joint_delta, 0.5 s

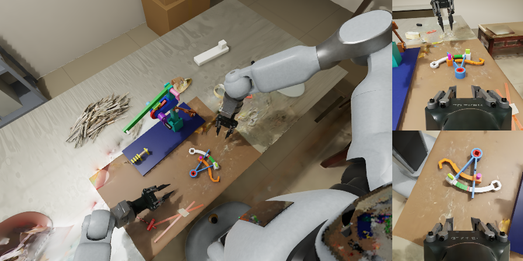R joints 35 48 -105 97 29 -5 -50, 394 -182 104, -14 23 -96, 87 49 -1, 36. L joints 65 -31 4 -91 -27 -12 58, 330 134 72, 3 -88 -47, -100 -2 -1, 31. Camera 138 129 960, 36 -24 -90, -55 -83 0

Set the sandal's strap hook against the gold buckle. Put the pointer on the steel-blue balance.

R494443521427535466457508 L683597425496423384419505
